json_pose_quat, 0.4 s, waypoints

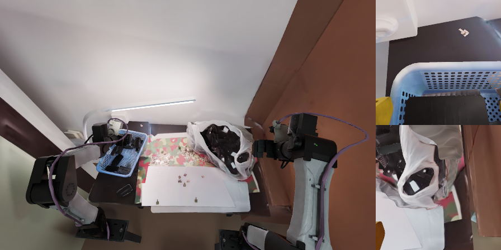R 277 -360 307, 47 -2 -88, -3 -100 0, 94. L 446 348 98, 79 -7 -61, -11 -99 -4, 85. Camera -58 -58 851, 63 4 -78, 8 -100 2
{"right": {"position": [0.277, -0.360, 0.307], "rotation": [0.005, 0.970, -0.012, 0.243], "gripper": 0.094}, "left": {"position": [0.446, 0.348, 0.098], "rotation": [0.008, 0.894, -0.061, 0.444], "gripper": 0.085}}

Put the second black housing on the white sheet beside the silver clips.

{"left": {"position": [0.445, 0.350, 0.077], "rotation": [0.014, 0.905, -0.057, 0.421], "gripper": 0.084}}
